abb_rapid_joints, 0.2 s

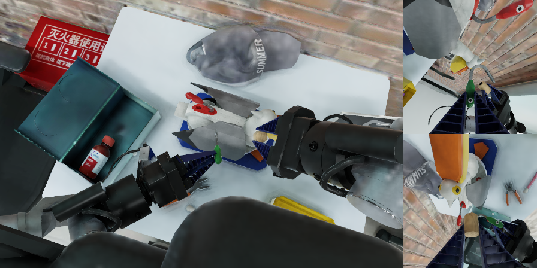R joints -43 -43 25 -134 -64 90 67, 317 -24 242, 24 46 -86, -96 -1 -27, 23. L joints 7 58 -55 -123 59 -29 6, 265 54 184, 74 -66 -8, 41 36 84, 15. Camera 128 35 872, 25 8 -97, 29 -96 0
T_ROB_R: MoveAbsJ [-42.7,-43.1,24.8,-134.5,-64.3,90.2,67.2], vmax, fine, tool0;
T_ROB_R: g_MoveTo 22.9;
T_ROB_L: MoveAbsJ [7.3,57.6,-55.4,-122.7,59.1,-28.6,6.5], vmax, fine, tool0;
T_ROB_L: g_MoveTo 14.6;

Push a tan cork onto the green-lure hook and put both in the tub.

T_ROB_R: MoveAbsJ [-47.1,-38.8,30.1,-136.8,-58.3,91.6,71.2], vmax, fine, tool0;
T_ROB_R: g_MoveTo 0.0;
T_ROB_L: g_MoveTo 0.0;
